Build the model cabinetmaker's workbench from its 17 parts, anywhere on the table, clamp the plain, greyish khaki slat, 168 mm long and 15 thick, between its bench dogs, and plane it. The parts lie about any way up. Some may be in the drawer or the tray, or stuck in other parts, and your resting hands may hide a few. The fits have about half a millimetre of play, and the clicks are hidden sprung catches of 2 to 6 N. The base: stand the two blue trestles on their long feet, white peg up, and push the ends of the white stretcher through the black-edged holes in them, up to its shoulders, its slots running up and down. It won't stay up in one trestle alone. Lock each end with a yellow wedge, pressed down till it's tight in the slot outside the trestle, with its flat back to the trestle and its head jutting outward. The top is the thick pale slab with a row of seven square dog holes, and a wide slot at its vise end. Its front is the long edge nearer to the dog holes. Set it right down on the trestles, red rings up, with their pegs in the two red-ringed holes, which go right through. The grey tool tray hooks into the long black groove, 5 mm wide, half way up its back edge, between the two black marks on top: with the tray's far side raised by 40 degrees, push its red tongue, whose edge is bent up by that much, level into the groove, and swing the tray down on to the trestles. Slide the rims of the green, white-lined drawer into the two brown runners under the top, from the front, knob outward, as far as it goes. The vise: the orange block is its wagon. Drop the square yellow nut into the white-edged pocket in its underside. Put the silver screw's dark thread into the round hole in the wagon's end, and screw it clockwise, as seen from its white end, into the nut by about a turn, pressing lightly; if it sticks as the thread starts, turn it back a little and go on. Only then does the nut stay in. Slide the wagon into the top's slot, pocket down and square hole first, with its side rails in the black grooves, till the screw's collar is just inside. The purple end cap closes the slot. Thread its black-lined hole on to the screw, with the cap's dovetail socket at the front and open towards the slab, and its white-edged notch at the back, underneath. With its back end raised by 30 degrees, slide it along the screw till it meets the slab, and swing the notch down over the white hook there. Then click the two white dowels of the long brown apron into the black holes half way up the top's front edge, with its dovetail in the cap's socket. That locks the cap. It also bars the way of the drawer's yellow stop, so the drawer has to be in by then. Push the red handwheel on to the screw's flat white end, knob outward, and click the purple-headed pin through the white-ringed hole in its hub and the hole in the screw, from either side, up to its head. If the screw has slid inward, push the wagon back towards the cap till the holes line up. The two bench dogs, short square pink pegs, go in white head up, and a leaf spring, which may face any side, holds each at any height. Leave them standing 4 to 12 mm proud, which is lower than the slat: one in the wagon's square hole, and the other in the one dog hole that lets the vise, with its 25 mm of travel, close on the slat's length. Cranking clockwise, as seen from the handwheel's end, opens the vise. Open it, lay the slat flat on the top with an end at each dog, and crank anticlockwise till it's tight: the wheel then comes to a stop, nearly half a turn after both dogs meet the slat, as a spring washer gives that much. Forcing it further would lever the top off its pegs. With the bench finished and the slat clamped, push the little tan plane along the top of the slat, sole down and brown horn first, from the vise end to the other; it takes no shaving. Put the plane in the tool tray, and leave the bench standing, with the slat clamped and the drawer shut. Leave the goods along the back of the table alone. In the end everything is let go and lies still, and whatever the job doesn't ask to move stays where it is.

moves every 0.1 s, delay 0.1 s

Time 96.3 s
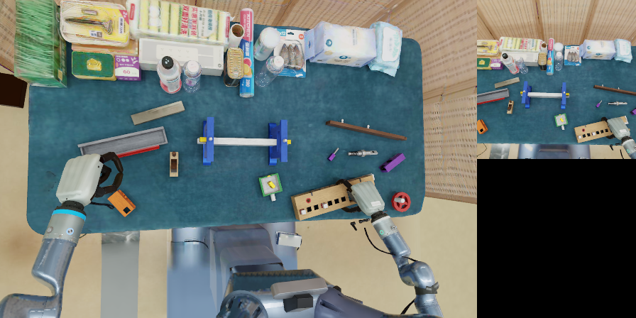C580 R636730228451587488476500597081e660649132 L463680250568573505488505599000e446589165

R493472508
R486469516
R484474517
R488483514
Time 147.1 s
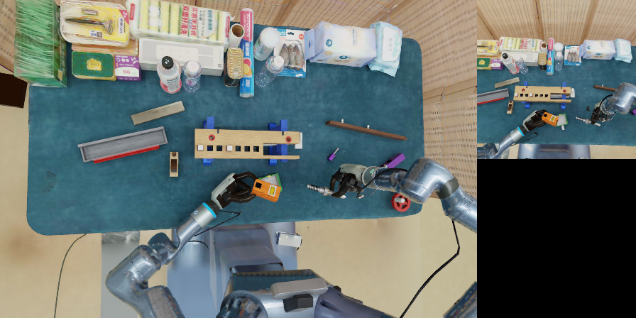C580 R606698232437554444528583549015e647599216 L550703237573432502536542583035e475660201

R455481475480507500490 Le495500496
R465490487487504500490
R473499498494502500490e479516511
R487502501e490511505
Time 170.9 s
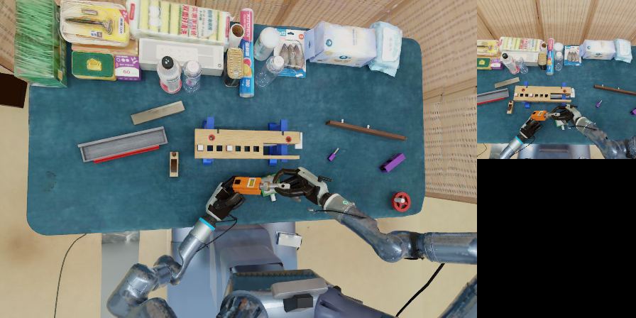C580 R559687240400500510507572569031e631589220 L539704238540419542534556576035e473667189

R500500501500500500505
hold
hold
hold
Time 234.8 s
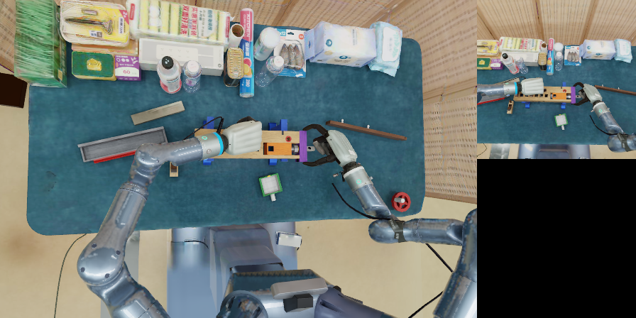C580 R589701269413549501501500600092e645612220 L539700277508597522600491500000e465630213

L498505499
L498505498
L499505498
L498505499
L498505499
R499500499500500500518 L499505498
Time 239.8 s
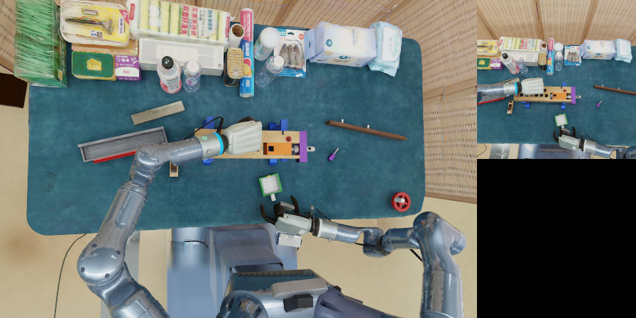C580 R576729224488587547403500475098e648643212 L539700277508597522600491500000e465630213

R500506502501501500460 L499504499
R499510503500501500460 L499504499
R498513504500500500479 L498504499
R498515505500500501495 L498505499
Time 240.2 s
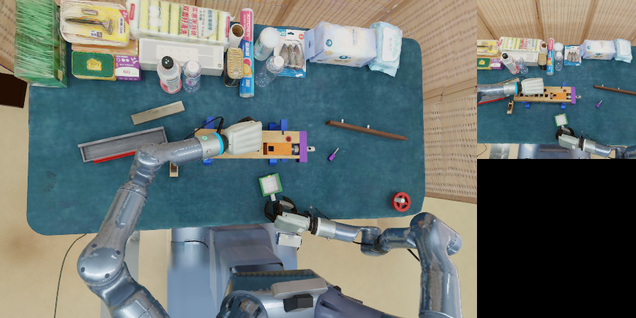C580 R576732225489587548403501476042e647646211 L539700277508597522600491500000e465630213

R497516504 L498505499
R498512501 L499505499
R498506500 L499505499
R499502499 L499504499
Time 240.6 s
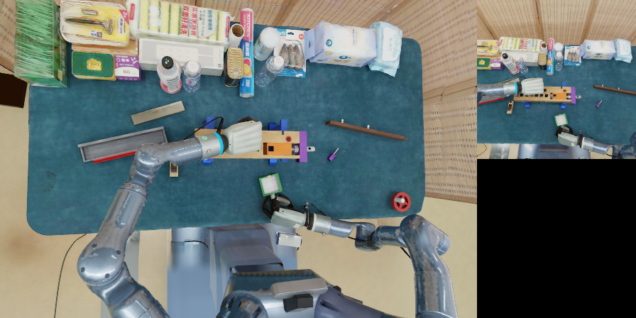C580 R575738227488587548403500476037e645650209 L539700277508597521600491499000e465630213

L499504499
R499500498 L499504499
R499501498 L498505499
R499501498 L498505499
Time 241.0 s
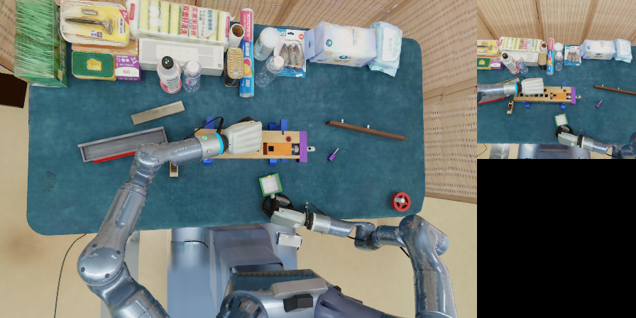C580 R575738227488587548403500476037e645651209 L539700277508597522600491499000e465630213

L499504499
L499505498
L498505499
R500500500500500500463 L498505499
R500500500500500500463 L499505498
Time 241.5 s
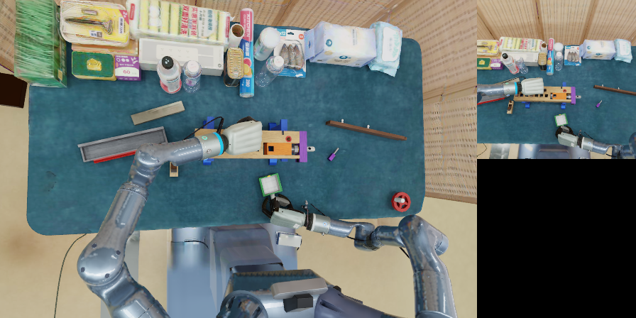C580 R575738227488587548403500476025e645651209 L539700277508597522600491499000e465630213

R500500500500500500493 L499504499
R500500500500500500493 L499504499
R500500500500500500493 L498504499
L498504499
L499504499
L499505499
L498505499
L498505498
L499505498
L499504499
R500490500 L499504499
R500479500 L499504499
R501475503 L498504499
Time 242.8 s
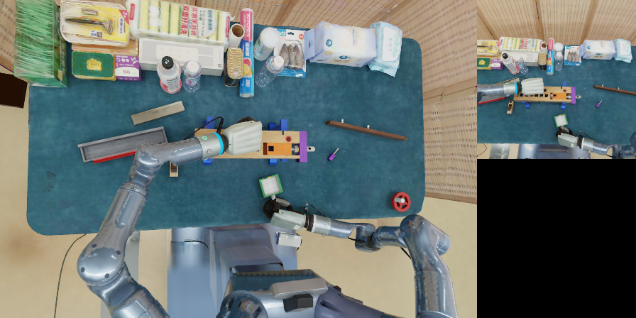C580 R575734226487587548403499475013e645648210 L539700277508597522600491500000e465630213

R502476503 L498504499
R502486502 L499505499
R502495502 L499505499
R501500502 L498505498
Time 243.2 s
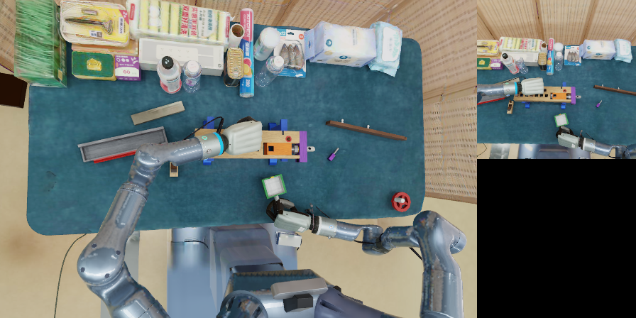C580 R575728226487587547403499476013e647642213 L539700277508597522600491499000e465630213

R501500502 L498505498
R501500502 L499504499
R501500502 L499504499
L499504499
L498505499
L498505499
L499504499
R499500502e500500500 L499504499
R495500504502503499493e500502499 L499505498
R491499507503506499492e500506497 L498505499
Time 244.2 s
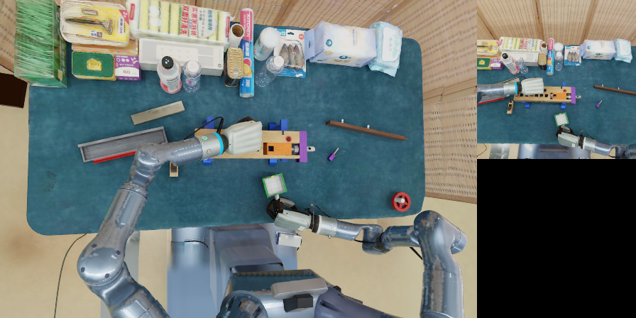C580 R575728229490586551403502477013e648643212 L539700277508597522600491500000e465630213

R486500507502508500492e500510494 L498505499
R483500509502509500492e500514492 L498505498
R480501508502510500492e499516490 L499505499
R478500506501510499492e498517489 L499505499
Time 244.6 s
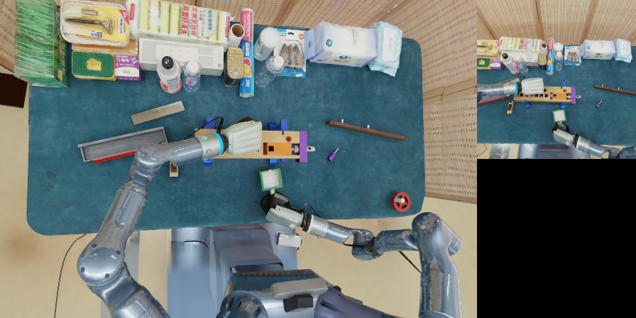C580 R569727233497582557401504490013e648647210 L539700277508597522600491499000e465630213

R476499502498509499492e498517488 L499504499
R474496499497508499492e498517487 L499504499
R472494496496507500492e497518486 L499504499
R470492493495505501492e496518486 L498505499
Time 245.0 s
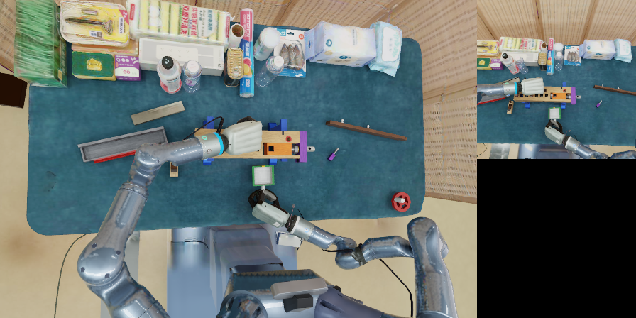C580 R559726235507582556400507501013e647654205 L539700277508597522600491499000e465630213

R469488492495503502492e496517486 L498505499
R468484491494501504492e496515486 L499505499
R469481491495500505492e496513487 L499505498
R473480493497499505492e496512489 L498505498
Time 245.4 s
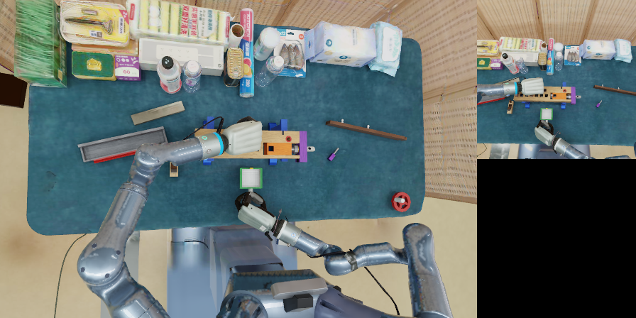C580 R548719233506585552400505503013e646660199 L539700277508597522600491499000e465630213

R477481494497499505492e496509491 L498504499
R483485496498499504492e497507493 L499504499
R489490496498499503492e498505495 L499504499
R495496497e499502498 L499504499
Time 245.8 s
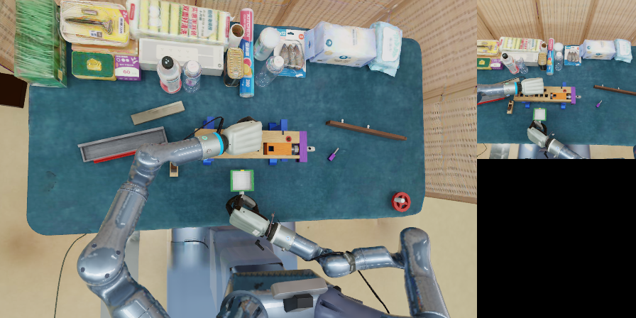C580 R541713231501586551400501501013e645662197 L539700277508597522600491500000e465630213

R497499498 L499504499
R498500499 L498505499
R498500499 L498505499
R499499499 L499505498
R498499498 L499505499
L498504499
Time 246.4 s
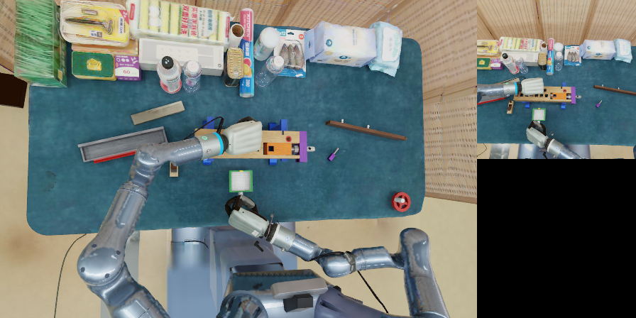C580 R541713231500586550400500501013e645663196 L539700277508597522600491500000e465630213

L499504499
L499504499
L498504499
R500500506 L498505499
R501500513 L499505499
R502500517 L499504499
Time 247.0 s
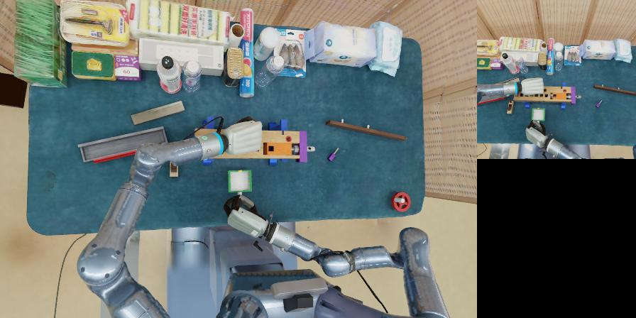C580 R540713233500587550400499501013e644662197 L539700277508597522600491499000e465630213

R502501517 L499504498
R501500510 L498505498
R502500504 L498505499
L498505499
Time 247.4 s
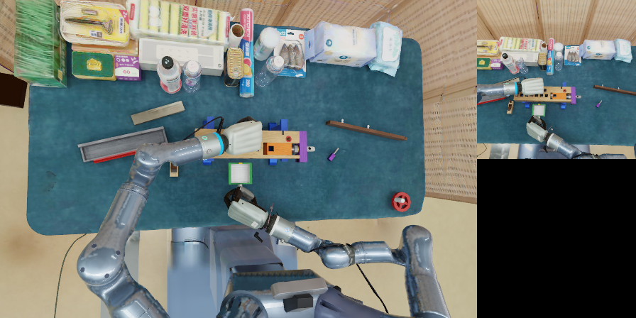C580 R540713237500587550400500501013e644661199 L539700277508597522600492500000e465630213

L499505498
L499504499
L499504499
L499504499
L499504499
L499504499
R499499505501502500492 L498505499
R499499509 L498505499
R498500507 L499505499
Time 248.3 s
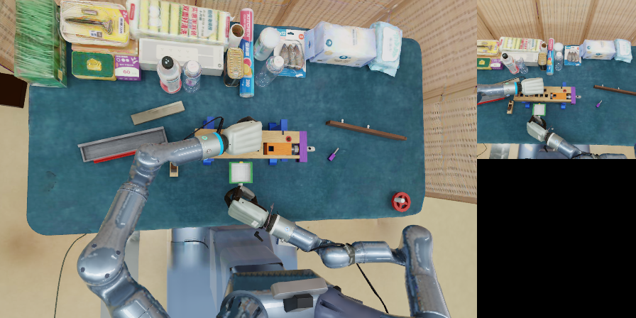C580 R540713239501586551400500502013e644661199 L539700277508597521600491500000e465630213

R499500502 L499504499
R499501499 L499504499
R499500499 L499504499
L498504499
L498505499
L499505499
L499505498
R499500501 L499505498
R499500503 L499504499
R500500505 L499504499
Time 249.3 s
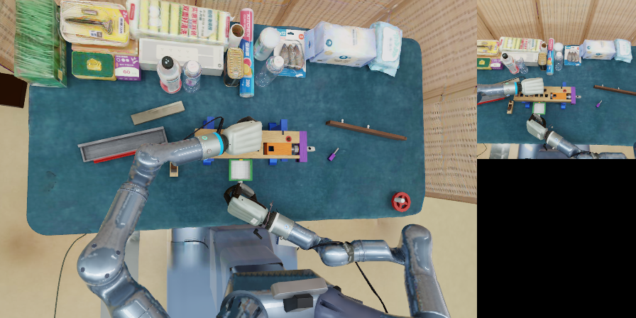C580 R540713240501586551400500502013e643661200 L539700277508597522600491500000e465630213

R500500505 L499504499
R500500506 L499504499
R501500507 L499504499
R501500504e498495508 L498505499
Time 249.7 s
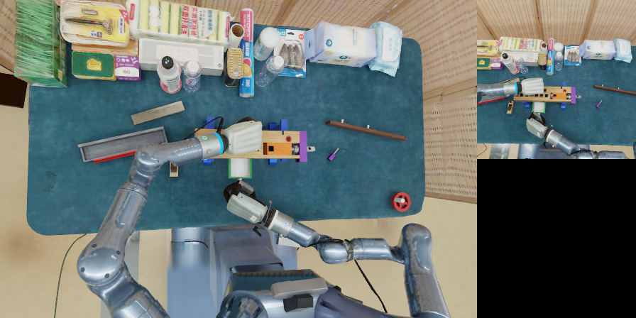C580 R540713241501586550400500503013e643661200 L539700277508597522600491500000e465630213

R501500502e498496507 L498505499
L499505498
L499504498
L499504499
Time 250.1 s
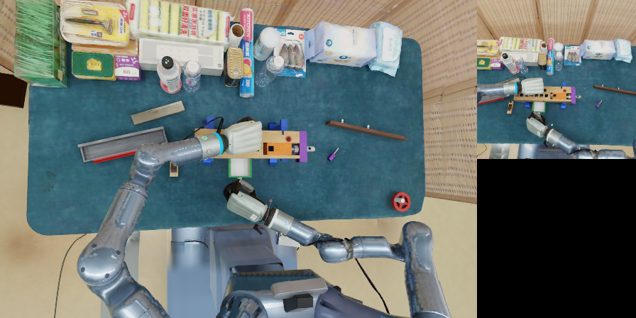C580 R540713242501587550400499503013e643660202 L539700277508597522600492500000e465630213

L499505499
L498505498
L498505498
R501500503 L499505499
R501500506 L499504499
R500500506 L499504498
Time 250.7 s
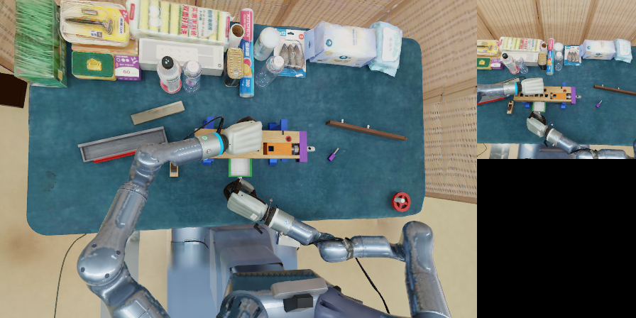C580 R540713243501586551400500502013e643659202 L539700277508597522600491500000e465630213

R500500507 L499505498
R500500507 L498505499
R501500506e497495507 L498505499
R500500506e497495508 L499505498
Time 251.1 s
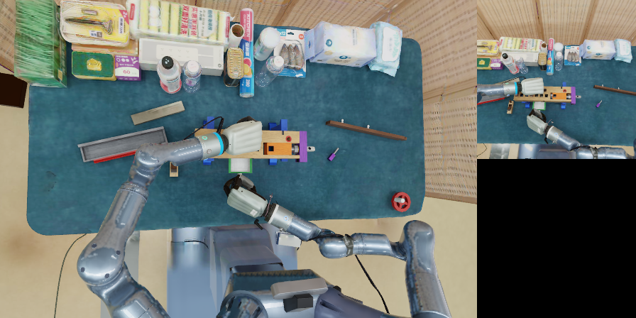C580 R540713245501587550400499502013e642658203 L539700277508597521600491500000e465630213

R501500507 L499504498
R501500506 L499504499
R500500506 L499505499
R500500507 L498505498
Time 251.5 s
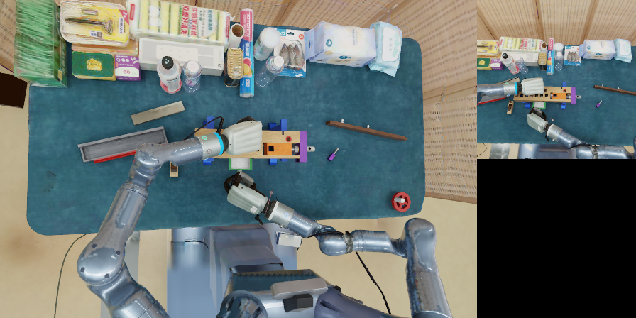C580 R540713248501586551400500502013e642657205 L539700277508597522600491500000e465630213

R501500506 L498505498
R501500506 L499505499
R500500507 L499505499
R500500506 L499505498
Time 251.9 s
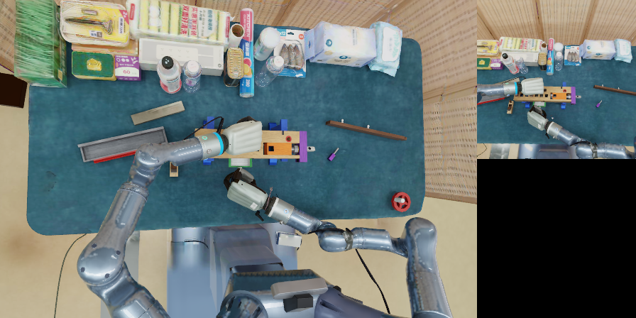C580 R540713250501586551400500502013e642657205 L539700277508597522600491500000e465630213

R501500506e497496506 L499504498
R501499508500501499492e497495506 L499504499
R501500507 L498505499
R501499507 L499505498
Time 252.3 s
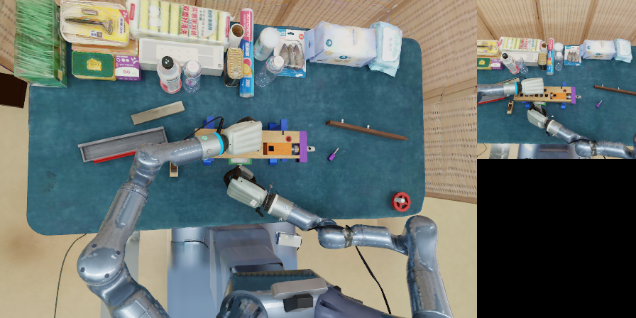C580 R540713252502586551400501502013e641656207 L539700277508597522600492500000e465630213

R501499509 L499505498
R501499508 L498504498
R501499508 L499504498
R501499509 L499504498
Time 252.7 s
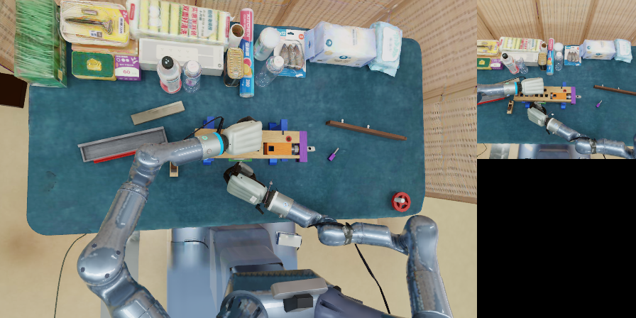C580 R540713254502586550400501502013e641655207 L539700277508597522600492500000e465630213

R501499508 L498505498
R501499505 L498505498
R501499503 L498505498
R501499502 L498505498
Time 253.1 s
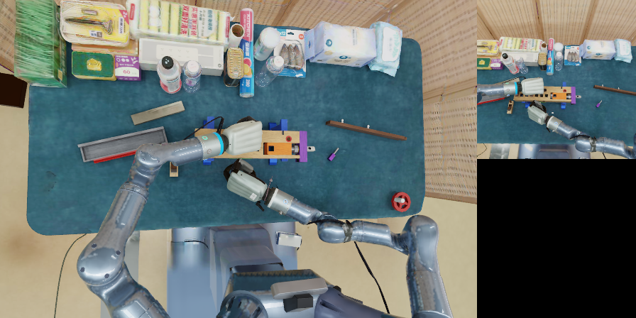C580 R540713256502586550400501502013e641655207 L539700277508597522600492500000e465630213

R501499502 L498505498
R501499503 L498505498
R500499502 L499505498
R500499502 L499504498
R501499502 L499504498
L499504498
L498505498
R500500500500501500528 L498505498
R500500499500501500528 L498505498
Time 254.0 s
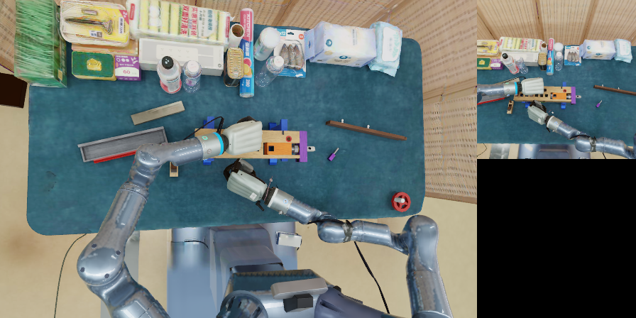C580 R540713256502586550400501503014e641655207 L539700277508597522600492500000e465630213

R500500499500500500517 L498505498
R498503494499498500506 L499505498
R498503494 L499504498
R498504494 L499504498
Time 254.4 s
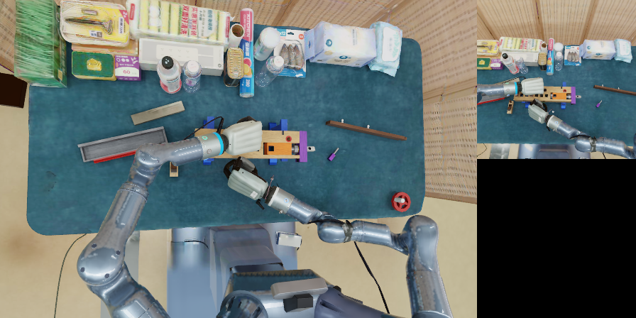C580 R541712258503585552400500505029e641655207 L539700277508597522600492500000e465630213

R497504493 L499504498
R497503495 L498505498
R499501497 L498505498
R499501498 L498505498
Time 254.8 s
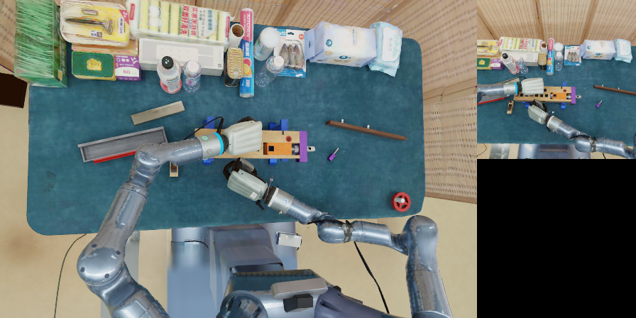C580 R540712257502586551400501504029e641656207 L539700277508597522600492500000e465630213

L498505498
L498505498
L499505498
R500489496 L499505498
R500478493 L499505498
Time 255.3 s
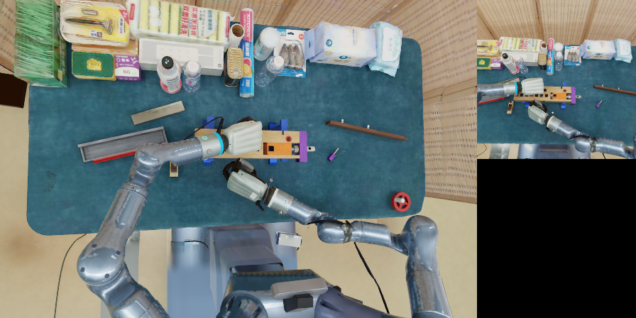C580 R540712256502586551400501503029e641654208 L539700277508597522600492500000e465630213

R510462494 L499504498
R521453496499502500500 L499504498
R532449499499504501500 L499504499
R539451501499505501500 L498505498
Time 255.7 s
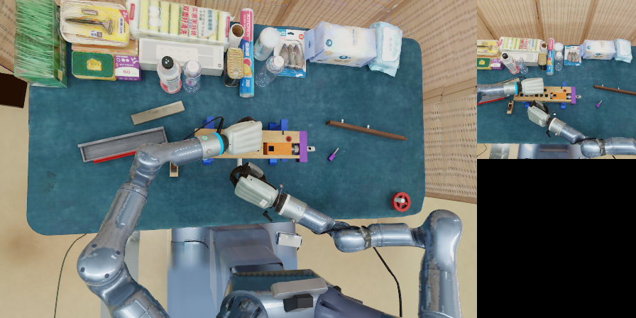C580 R546694252502587549400499505029e649640212 L539700277508597522600492500000e465630213

R549460506498509503500 L498505498
R556469510497512505500 L499505498
R561479512496515505500 L498505498
R561484512496516505500 L498505498
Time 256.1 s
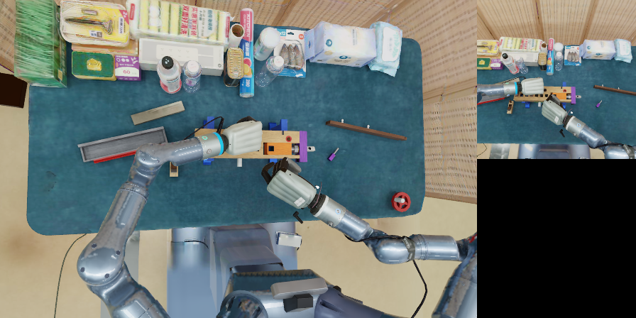C580 R568681256504590544402494521029e664628203 L539700277508597522600492500000e465630213

R562488512496516506500 L499505498
R562490512496516506500 L499505498
R562493512496517506500 L498505498
R562494513495517506500 L498505498
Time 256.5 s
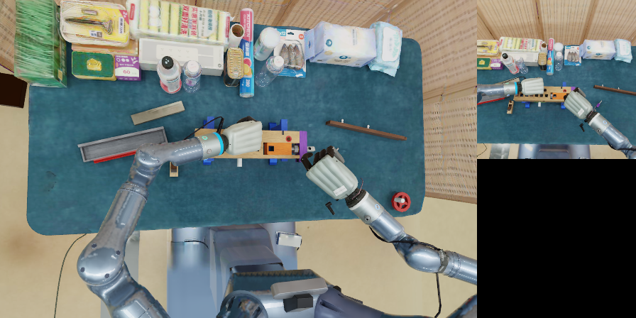C580 R592677261503593535412486545029e675624185 L539700277508597522600492500000e465630213

R563495513495517506500 L499505498
R563496514495517506500 L499504498
R562498513495518506500 L499504498
R563498513495518506500 L498505498
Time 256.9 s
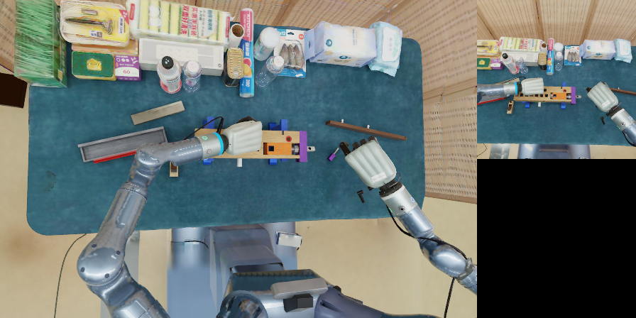C580 R618676266501596527427482566029e679621170 L539700277508597522600492500000e465630213

R563499513494518507500 L498505498
R563499513494518507500 L498505498
R563500513494518507500 L499505498
R563501513494518507500 L499504498
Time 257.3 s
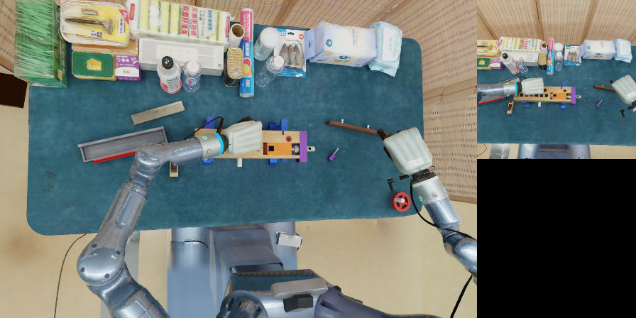C580 R643676272495598518449482584029e679616165 L539700277508597522600492500000e465630213

R563503514494519507500 L499504498
R562503514494519507500 L499504499
R561507514494519507500 L498505498
R561509514493520507500 L498505498
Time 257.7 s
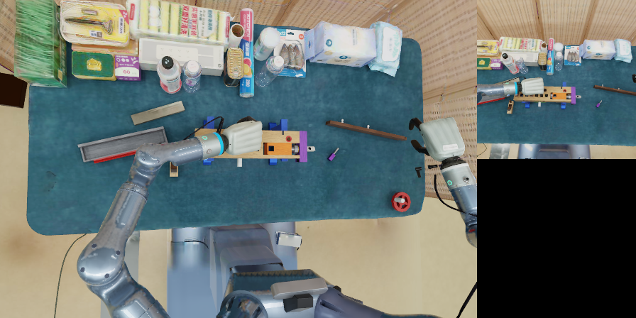C580 R665678277489599512473486595029e679612168 L539700277508597522600492500000e465630213

R558517514493520508500 L499505498
R557521515493520508500 L499505498
R537538511494518508500 L498505498
R518550509495515506500 L498505498
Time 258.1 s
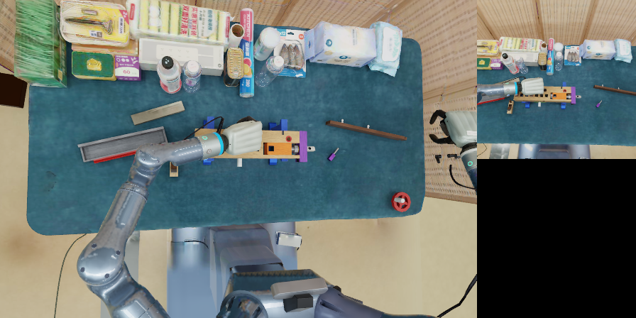C580 R688686283480598506503494600029e677610180 L539700277508597522600492500000e465630213

R492559504496509505500 L499505498
R480557502498505502500 L499505498
R475556501499503501500 L499505498
R476552501500503501500 L498505498
